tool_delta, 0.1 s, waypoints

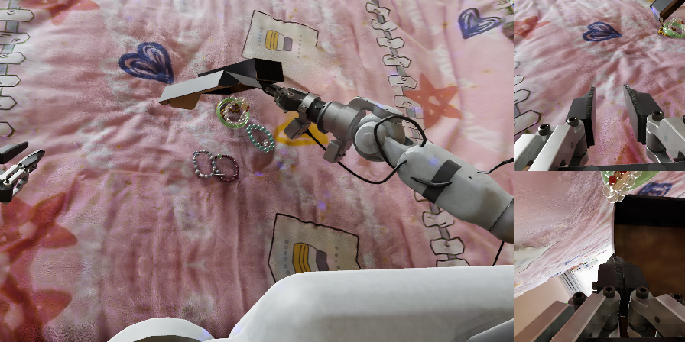R 152 775 626, -73 31 61, -67 -51 -54, 2. L -244 682 360, 34 50 80, 92 0 -40, 24. Camera 873, 16 87 46, 98 -18 0

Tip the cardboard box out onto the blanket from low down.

R488500497501501509498 L499500500500500500499
